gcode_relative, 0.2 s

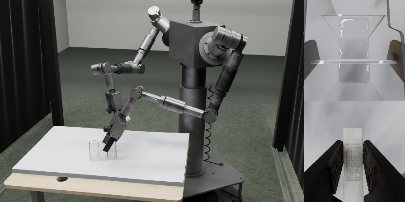R 495 61 115, -11 26 -96, -1 -97 -26, 21. L 609 196 71, 49 -12 -86, -24 -97 0, 77. Base. Camera 1019 1714 866, -37 -86 -34, -92 39 0

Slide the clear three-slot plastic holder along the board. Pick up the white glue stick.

T1 G91 G1 X0.1 Y-0.8 Z0.9 A0.0 B0.7 C-1.6 S14.0
T2 G91 G1 X-2.6 Y1.2 Z6.9 A0.2 B0.4 C0.1 S77.7
